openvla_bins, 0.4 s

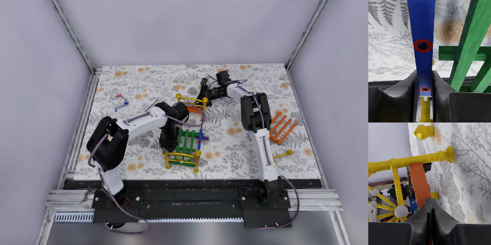R 49 -90 1095, -95 22 22, 30 45 84, 1. L -65 126 960, 2 54 84, 99 11 -10, 13. Camera 949, -2 -51 -86

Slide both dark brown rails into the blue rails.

128 128 128 128 128 128 4 128 129 127 128 128 126 0
